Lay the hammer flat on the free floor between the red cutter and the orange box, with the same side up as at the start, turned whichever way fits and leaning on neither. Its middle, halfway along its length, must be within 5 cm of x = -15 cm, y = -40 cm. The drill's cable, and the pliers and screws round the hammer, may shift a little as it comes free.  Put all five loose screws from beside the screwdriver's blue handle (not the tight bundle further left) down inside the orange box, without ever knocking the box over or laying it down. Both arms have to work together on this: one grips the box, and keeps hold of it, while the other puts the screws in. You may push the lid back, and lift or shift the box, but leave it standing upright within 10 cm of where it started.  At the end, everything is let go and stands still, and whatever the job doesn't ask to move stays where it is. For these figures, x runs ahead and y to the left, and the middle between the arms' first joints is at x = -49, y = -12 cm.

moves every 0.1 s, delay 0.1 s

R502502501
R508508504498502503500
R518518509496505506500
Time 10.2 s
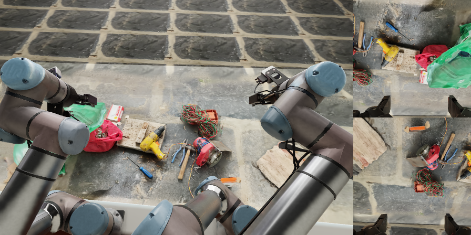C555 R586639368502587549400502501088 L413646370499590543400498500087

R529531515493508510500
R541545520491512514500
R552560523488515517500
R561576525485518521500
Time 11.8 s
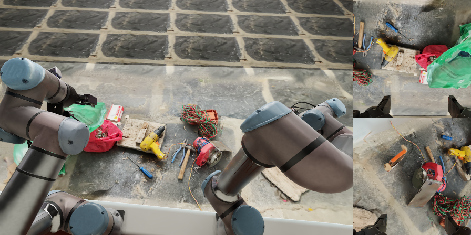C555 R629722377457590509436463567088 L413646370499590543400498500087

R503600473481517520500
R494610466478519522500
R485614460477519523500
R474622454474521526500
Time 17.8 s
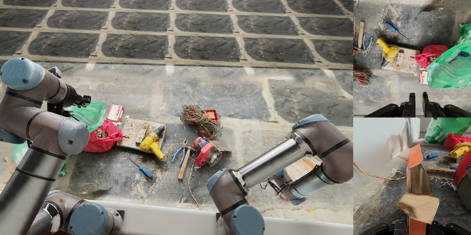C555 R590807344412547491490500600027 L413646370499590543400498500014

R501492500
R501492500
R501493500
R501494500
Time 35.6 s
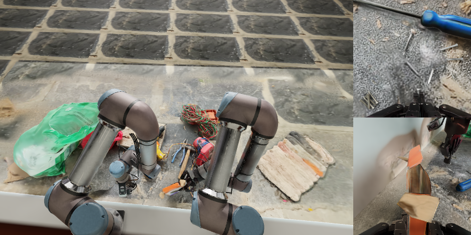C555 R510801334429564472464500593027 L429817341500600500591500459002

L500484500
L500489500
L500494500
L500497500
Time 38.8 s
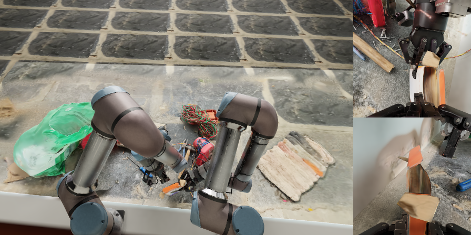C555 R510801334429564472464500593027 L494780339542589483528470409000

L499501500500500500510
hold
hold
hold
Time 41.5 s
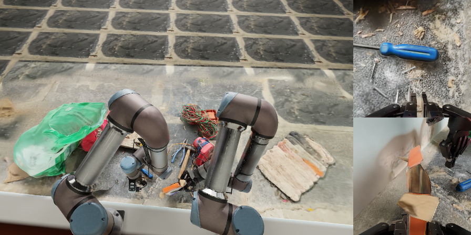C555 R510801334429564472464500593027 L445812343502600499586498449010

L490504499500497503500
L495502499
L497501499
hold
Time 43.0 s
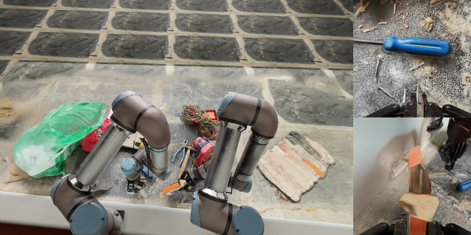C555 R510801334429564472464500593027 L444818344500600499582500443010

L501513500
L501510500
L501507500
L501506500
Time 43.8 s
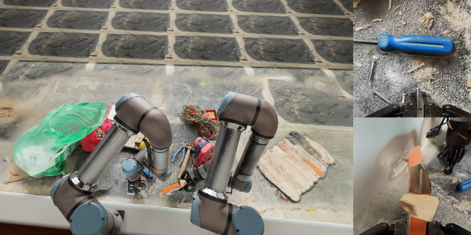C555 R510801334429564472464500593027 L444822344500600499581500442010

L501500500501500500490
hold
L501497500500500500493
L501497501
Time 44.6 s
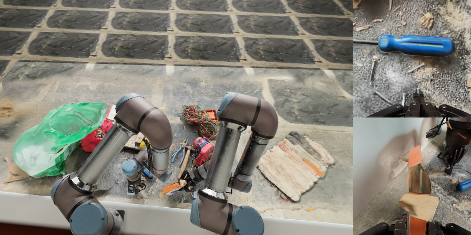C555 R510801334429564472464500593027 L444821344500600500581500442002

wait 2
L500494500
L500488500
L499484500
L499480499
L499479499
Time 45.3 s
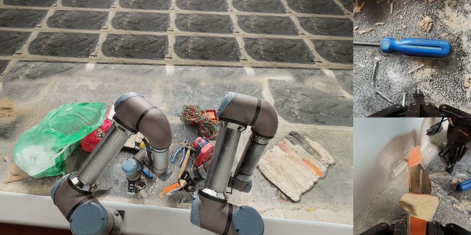C555 R510801334429564472464500593027 L444818345500600500581500442002

L499479499
L499484499
L499489499
L499494499
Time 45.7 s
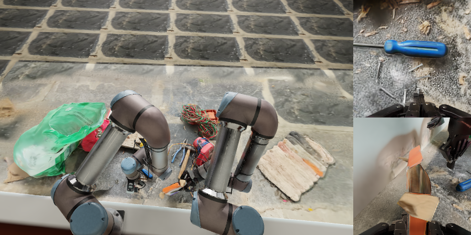C555 R510801334429564472464500593027 L444813345500600500581500442002

L499497499
hold
hold
hold
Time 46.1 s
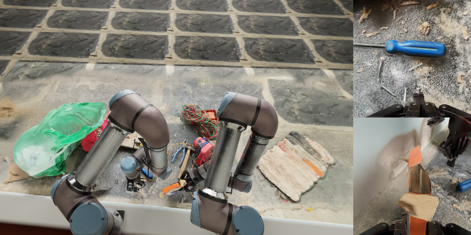C555 R510801334429564472464500593027 L444812344500600500581500442002

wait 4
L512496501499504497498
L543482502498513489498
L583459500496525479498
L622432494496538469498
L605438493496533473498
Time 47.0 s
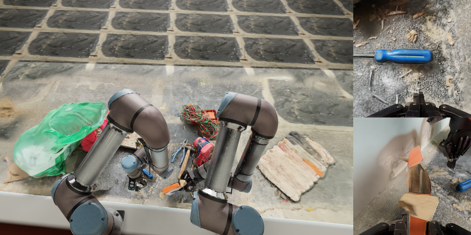C555 R510801334429564472464500593027 L456807345510599497573491432000

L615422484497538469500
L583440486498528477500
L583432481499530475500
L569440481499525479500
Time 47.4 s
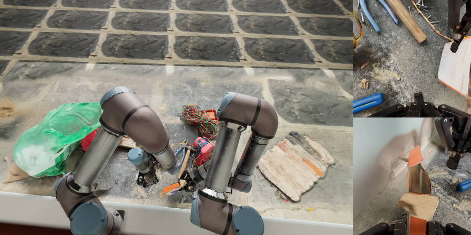C555 R510801334429564472464500593027 L481791342531594489547475415000

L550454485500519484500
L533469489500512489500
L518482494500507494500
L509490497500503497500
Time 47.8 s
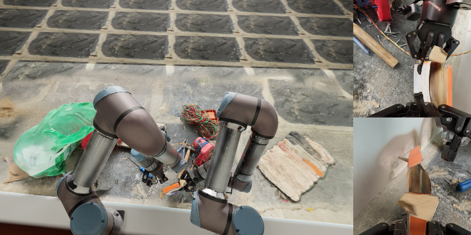C555 R510801334429564472464500593027 L492781339541590484530470409000

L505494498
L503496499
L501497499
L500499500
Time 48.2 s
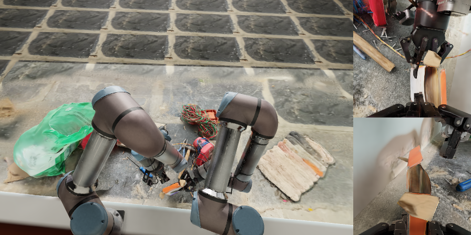C555 R510801334429564472464500593027 L494780339542589483529470409000

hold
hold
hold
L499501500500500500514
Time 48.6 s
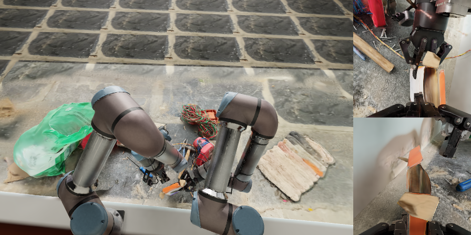C555 R510801334429564472464500593027 L494780339542589483528470409000

L499501500500500500510
L499501500500500500510
L500501500500500500510
hold
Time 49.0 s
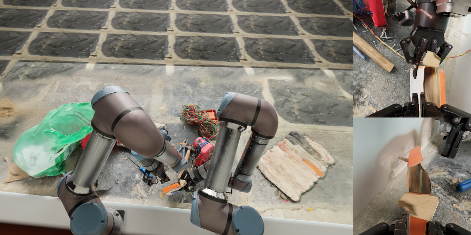C555 R510801334429564472464500593027 L494780339542589484529470409013

hold
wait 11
L497502501501501501500
L490510505504504502500
L480521510508508505500
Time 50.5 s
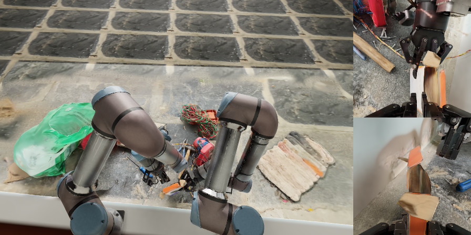C555 R510801334429564472464500593027 L493780339542589484528470409010

L467535516512514508500
L453546521515519511500
L441555524517524514500
L431560525518528517500
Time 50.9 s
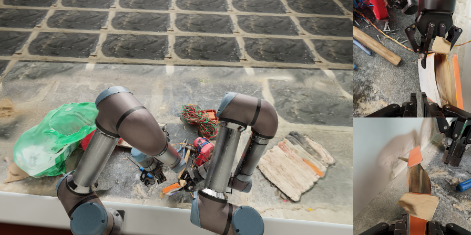C555 R510801334429564472464500593027 L485789343533594488519481404010

L424562523517532519500
L420560520516533520500
L421555516513533520500
L426548512510530519500
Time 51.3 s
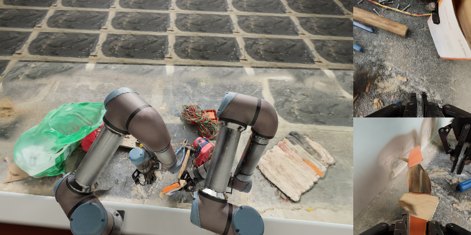C555 R510801334429564472464500593027 L467803348516599496494496400010

L436539509507526517500
L451529506505520513500
L467519503503513509500
L481511502502508505500
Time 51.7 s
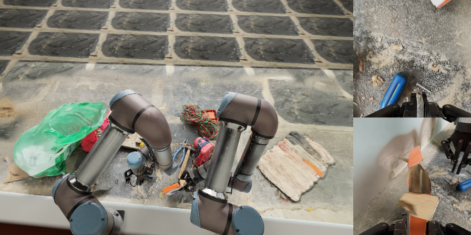C555 R510801334429564472464500593027 L453812350502600499474500403010

L490506501501504503500
L495503500
L497502500
L498501500
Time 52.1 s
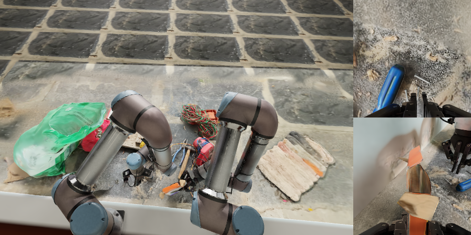C555 R510801334429564472464500593027 L451813350500600500471500404010

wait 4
L500503500
L500506500
L500509500
L500510500
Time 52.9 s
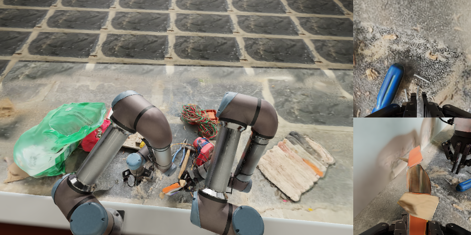C555 R510801334429564472464500593027 L450814350500600500471500404010

L500510500
L500509500
L500509500
L501506500
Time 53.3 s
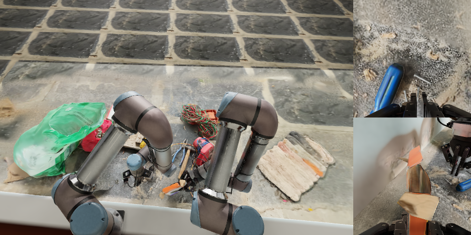C555 R510801334429564472464500593027 L450817350500600500471500404010

L501506500
L501505500
L501505500
L500505500
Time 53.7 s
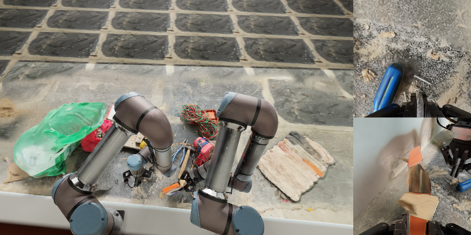C555 R510801334429564472464500593027 L450818350500600500471500404010

L500505500
L500504499
L500504499
L500504500
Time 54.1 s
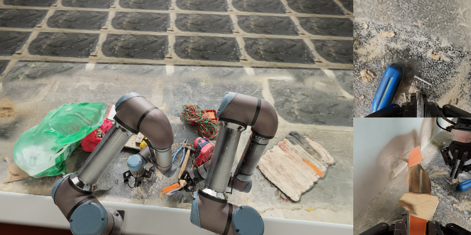C555 R510801334429564472464500593027 L450819350500600500471500404010

L501504500
L501504500
L501504500
L501504500
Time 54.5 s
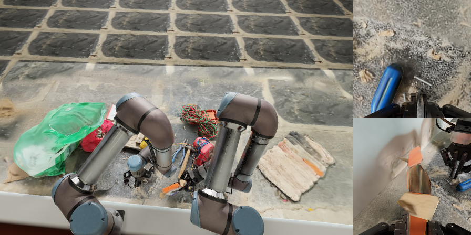C555 R510801334429564472464500593027 L450820350500600500471500404010

L501504500
L500503500
L500503500
L500503499
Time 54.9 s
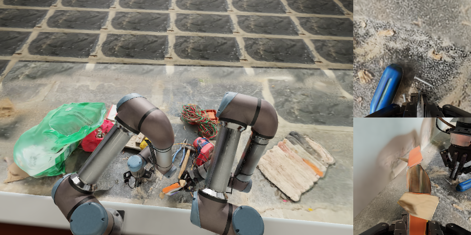C555 R510801334429564472464500593027 L450821350500600500471500404010

L500503499
L500502500
hold
L501500500500500500490
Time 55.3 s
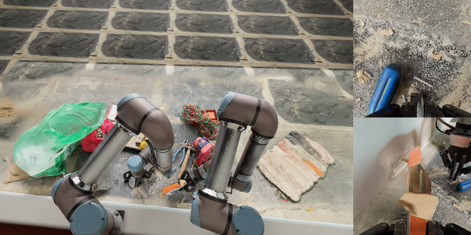C555 R510801334429564472464500593027 L450822350500600500471500404010

L501500500500500500490
L501500500500500500490
hold
L501497500499500500493
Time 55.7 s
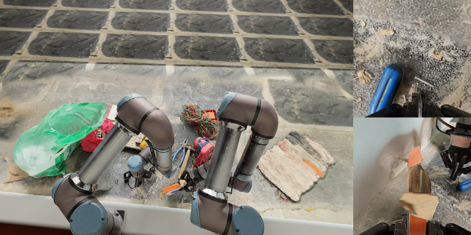C555 R510801334429564472464500593027 L450822350500600500471500404002

L501497500
L501498500
L501498501
L501498501
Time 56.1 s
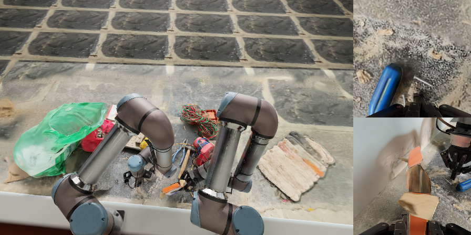C555 R510801334429564472464500593027 L450821350499600499471499404002

L501498501
L502498500
L502499500
hold
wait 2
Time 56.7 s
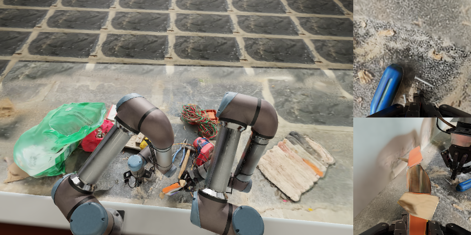C555 R510801334429564472464500593027 L450821350500600499471499404002

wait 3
L499494500
L499488500
L499485500
L499481500
L499479500
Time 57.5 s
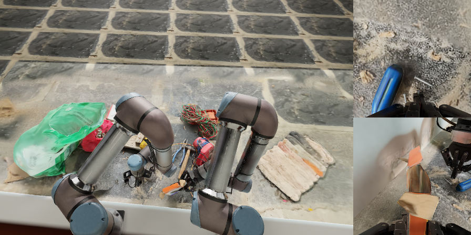C555 R510801334429564472464500593027 L450818350500600499471499404002

L500480501
L500484501
L500490501
L499494500
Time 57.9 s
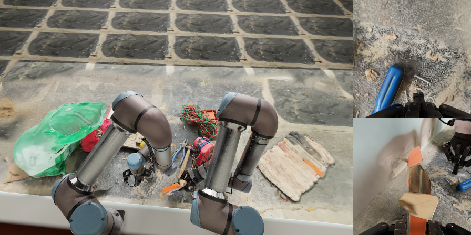C555 R510801334429564472464500593027 L450814350500600499471499404002

L499497500
hold
hold
hold
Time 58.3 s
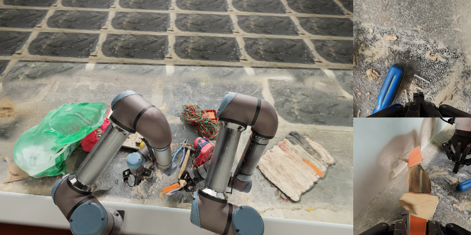C555 R510801334429564472464500593027 L450813350500600499471499404002

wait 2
L503499500500499499498
L512494499500495496498
L526487498499489492498
L542477495497483488498
L557467492494477484498
L568458488491472481498
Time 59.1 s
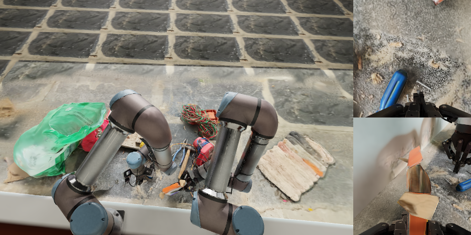C555 R510801334429564472464500593027 L457810349507600499481500402002

L575450484488469479498
L578443479485468478498
L576440476482468478498
L571439474481471480498
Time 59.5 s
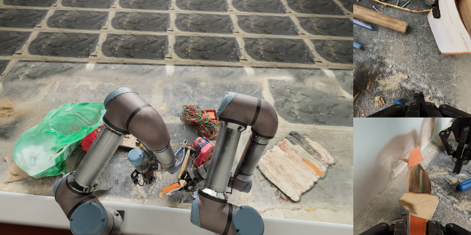C555 R510801334429564472464500593027 L475797346525597493506492401002

L563443474481474482498
L552450476483479486498
L538462481487485489498
L525474487491490493498
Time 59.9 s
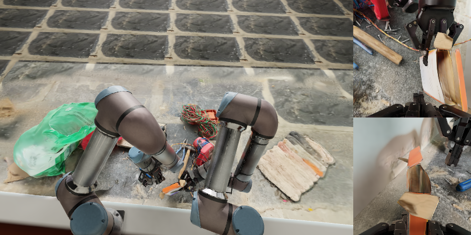C555 R510801334429564472464500593027 L489784341541590487524475406002

L514485492494495496498
L508492496497497498498
L504496498
L503498499
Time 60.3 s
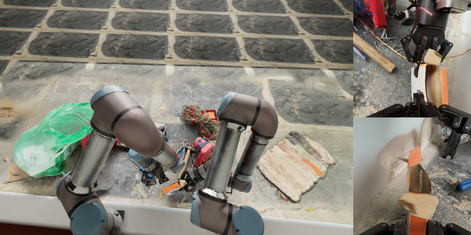C555 R510801334429564472464500593027 L492781339545588485527470408002

L502499499
hold
hold
hold
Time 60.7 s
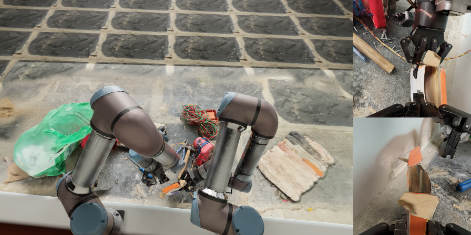C555 R510801334429564472464500593027 L493780339545588485528470409002

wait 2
L502502495
L505504490
L505504489
L507505486
L508506484
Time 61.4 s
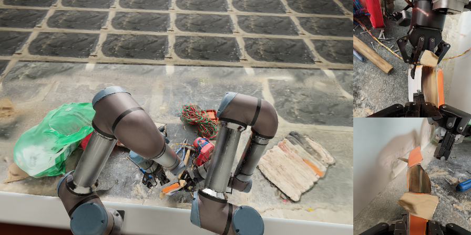C555 R510801334429564472464500593027 L494781336545588485527470409002

L507505486
L507505486
L507505485
L507505486
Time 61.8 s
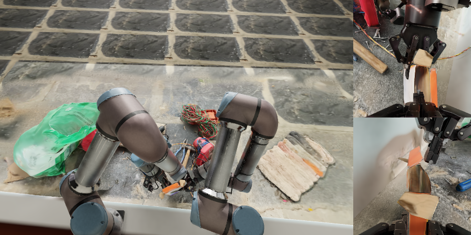C555 R510801334429564472464500593027 L496782333545588485527470409002

L505504490
L504502494
L502501497500500500514
L501501499500500500512
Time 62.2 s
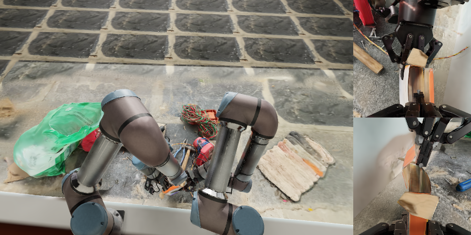C555 R510801334429564472464500593027 L497783330545588485527470409002

L500500500500500500512
L500500500500500500512
L500500500500500500508
hold
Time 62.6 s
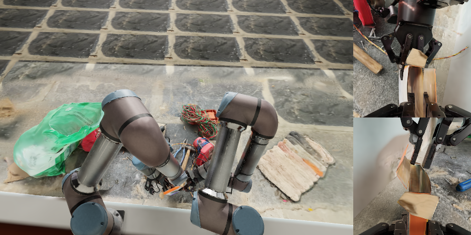C555 R510801334429564472464500593027 L498783330545588485527470409014

hold
hold
hold
hold
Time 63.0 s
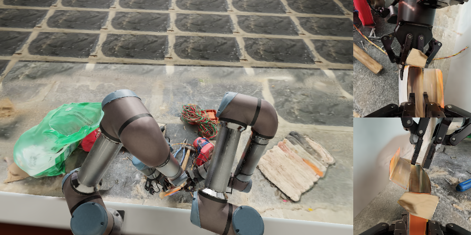C555 R510801334429564472464500593027 L498783330545588485527470409014

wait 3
L498500504
L496499507
L495499510
L494499511
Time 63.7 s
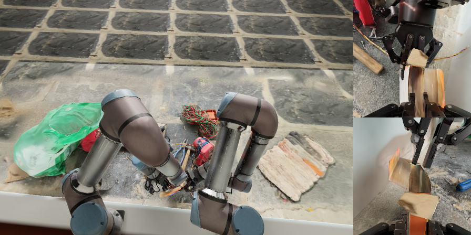C555 R510801334429564472464500593027 L497783331545588485527470409014

L494500511
L495500510
L495500509
L495500509
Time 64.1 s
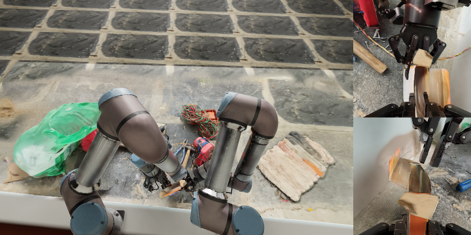C555 R510801334429564472464500593027 L496783334545588485527470409014

L496500508
L496500507
L497500506
L495496508
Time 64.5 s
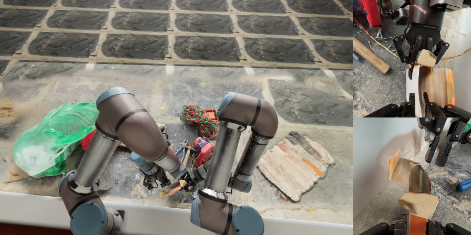C555 R510801334429564472464500593027 L495783336545588485527470409014

L493493511
L493492510
L495493508
L497495506
